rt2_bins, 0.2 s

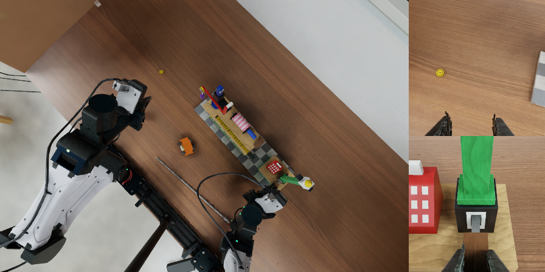R 338 -158 88, 90 -5 -44, -5 -100 0, 14. L 236 310 229, 76 21 -62, 26 -97 0, 26. Camera 236 56 911, 7 8 -99, 72 -69 -1

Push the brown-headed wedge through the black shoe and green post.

0 132 128 128 128 128 128 223 128 128 128 128 128 128 181
